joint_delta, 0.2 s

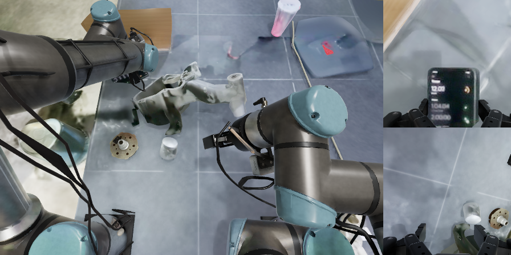R joints 87 -130 142 -111 -69 -16, 260 -69 198, 16 35 -92, -26 92 30, 76. L joints 76 -58 103 -134 -90 -138, 619 261 9, 0 0 -100, -83 -56 0, 78. Camera 73 2 748, 39 1 -92, 1 -100 -1

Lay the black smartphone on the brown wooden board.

R500500500500500500501 L500500500498500500460
